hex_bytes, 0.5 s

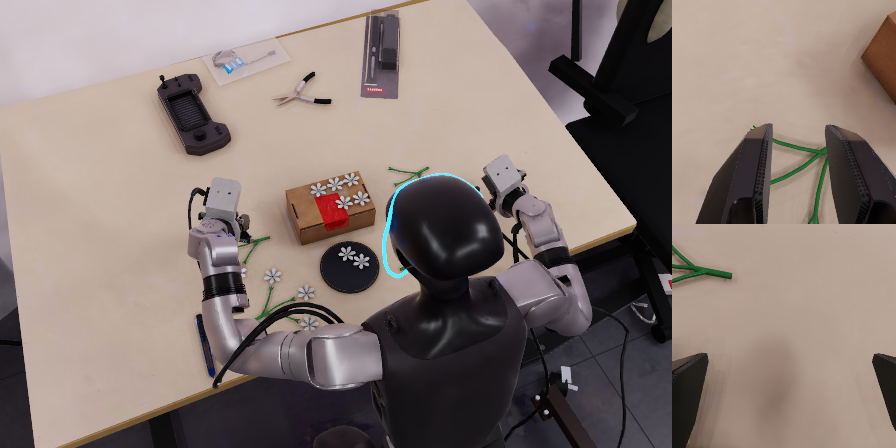R 286 1027 795, -45 40 80, 81 -20 55, 82. L -178 988 677, 15 66 73, 98 0 -20, 27. Camera 1070, 0 83 56, 100 0 0

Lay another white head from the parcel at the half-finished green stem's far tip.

800800800800800800000A7FCEFA5385C75579AACC
